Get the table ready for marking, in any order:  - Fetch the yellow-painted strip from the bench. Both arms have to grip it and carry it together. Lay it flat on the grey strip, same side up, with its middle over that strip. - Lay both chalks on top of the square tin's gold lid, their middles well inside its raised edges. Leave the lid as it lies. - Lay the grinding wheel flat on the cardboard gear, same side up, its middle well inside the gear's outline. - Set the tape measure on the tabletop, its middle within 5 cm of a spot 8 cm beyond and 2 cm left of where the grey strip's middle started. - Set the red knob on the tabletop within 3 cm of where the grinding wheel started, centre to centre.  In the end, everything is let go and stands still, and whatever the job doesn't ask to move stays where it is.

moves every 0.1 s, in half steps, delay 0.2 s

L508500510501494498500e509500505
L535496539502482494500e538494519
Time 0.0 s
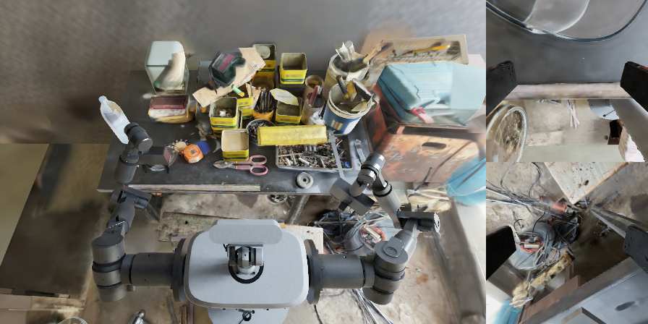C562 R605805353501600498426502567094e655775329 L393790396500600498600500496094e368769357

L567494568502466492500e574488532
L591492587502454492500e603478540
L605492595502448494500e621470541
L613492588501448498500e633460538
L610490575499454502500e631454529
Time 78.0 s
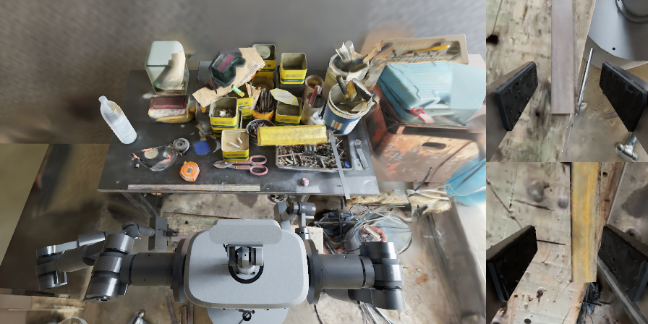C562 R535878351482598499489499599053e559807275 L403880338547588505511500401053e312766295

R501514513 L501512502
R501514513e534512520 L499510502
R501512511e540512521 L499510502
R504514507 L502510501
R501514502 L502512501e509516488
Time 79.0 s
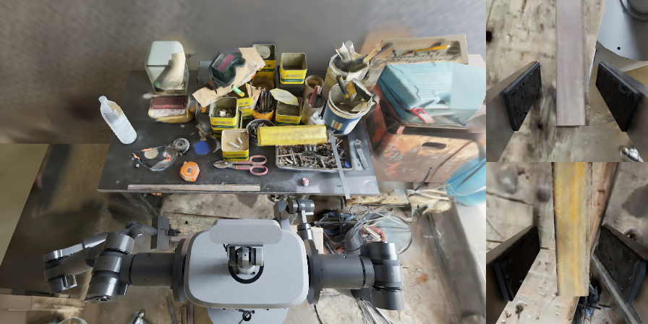C562 R536884354482598498489500599050e569811280 L404885340548588505510500400049e315772293

L502502499
L502504499
R500502500500500500460 L502502501500500500460
R499500502500500500460 L502502501500500500460
R506502500501500498468 L502502501500500500470
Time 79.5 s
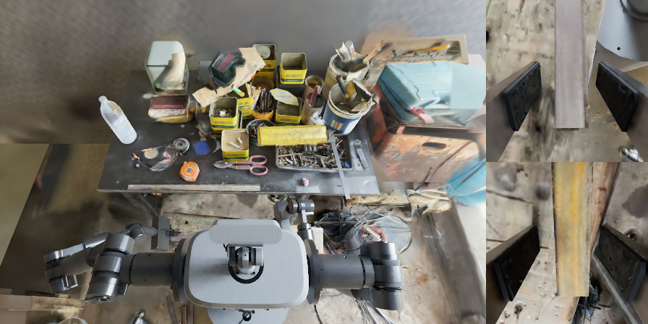C562 R536884354482598499489500599032e569811281 L404886340548588505510500401031e316773293

R502498499500500500471 L500500500500500500471
R501498498500500500471 L500500500500500500471
R500500500500500500471
R498494499 L499492498
R497486497 L495484497
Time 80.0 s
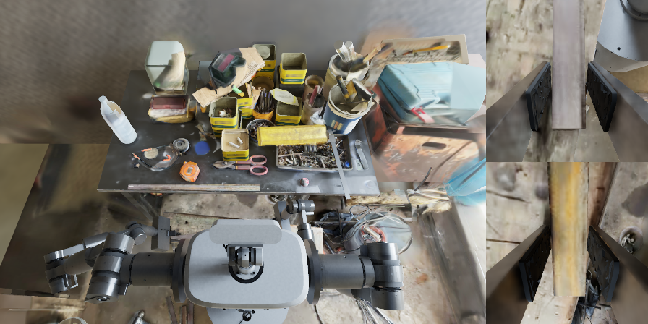C562 R536884354482598499489499599031e570811280 L404886340548588505510500401031e316772292

R495478495 L495478495
R495474495e514504504 L493474494
R497484497e515504506 L495484497
L498498499
R500502500
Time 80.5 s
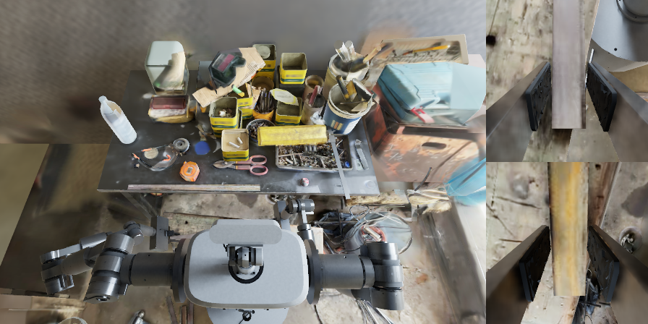C562 R535880353482598499489500599031e570811280 L403882339548588505510500401031e314770292

R499504502 L502502501
R500500500 L500500500
R500500500
hold
hold
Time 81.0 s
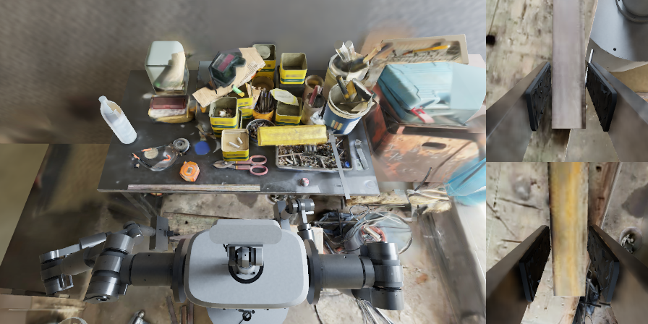C562 R535880353482598498489500599031e570811280 L403881339548588504510500401031e313769292

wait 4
R490494497 L491494504
R483490493500502500490 L481488507500502500490
R479488492500504500490 L477486508499504502490
R479486492 L477484508
R479486492500504500490e508502502 L477484508500504500490
R477488492e512504503 L477484508
R479488494499502502490 L477484508500504500490
